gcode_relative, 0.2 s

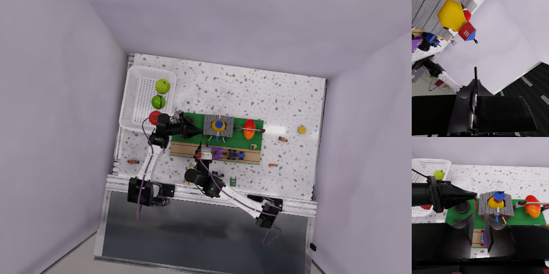R 283 71 238, 95 8 -29, 8 -100 -2, 20. L 345 98 214, 27 -92 -27, 73 2 68, 4. Camera 274 52 1429, 4 1 -100, 13 -99 -1

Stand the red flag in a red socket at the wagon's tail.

T1 G91 G1 X8.5 Y1.2 Z-1.3 A0.1 B-0.1 C-0.2 S18.5
T2 G91 G1 X0.0 Y0.0 Z0.0 A0.0 B0.0 C0.0 S0.0
